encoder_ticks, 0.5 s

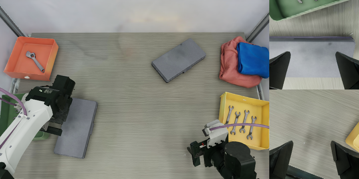R joints 13 40 33 -35 -7 -5, 214 -236 140, 69 28 -67, 38 -93 0, 76. L joints -13 101 76 -67 -29 -93, 315 292 96, 6 48 -88, 99 -16 -2, 93. Camera 135 -7 863, 37 1 -93, 1 -100 0
2200,2501,2421,1649,1970,1987,76,1905,3195,2908,1289,1717,993,93

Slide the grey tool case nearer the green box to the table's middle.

2200,2501,2421,1649,1970,1987,76,2021,3178,2733,1510,1785,1125,93
